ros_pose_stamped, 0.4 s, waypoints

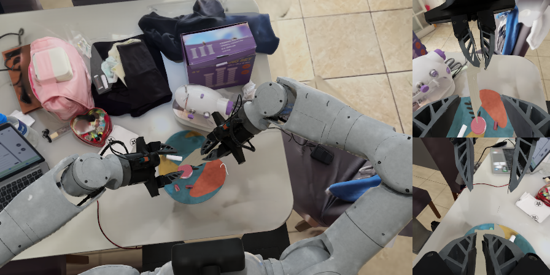R 326 -21 227, -27 71 -65, 94 35 -1, 8. L 310 59 246, 21 -74 -63, -98 -18 -11, 50. Camera 38 -6 1214, 32 -2 -95, -10 -99 -2
right_pose: {position: {x: 0.3259, y: -0.0209, z: 0.2275}, orientation: {x: -0.520, y: -0.744, z: -0.237, w: 0.345}}
right_gripper: {position: 0.0084}
left_pose: {position: {x: 0.3098, y: 0.0593, z: 0.2463}, orientation: {x: 0.681, y: -0.595, z: 0.359, w: 0.232}}
left_gripper: {position: 0.0496}

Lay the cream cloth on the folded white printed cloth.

right_pose: {position: {x: 0.3269, y: -0.0168, z: 0.2284}, orientation: {x: -0.519, y: -0.745, z: -0.238, w: 0.344}}
right_gripper: {position: 0.0000}
left_pose: {position: {x: 0.3099, y: 0.0593, z: 0.2464}, orientation: {x: 0.681, y: -0.595, z: 0.359, w: 0.232}}
left_gripper: {position: 0.0501}
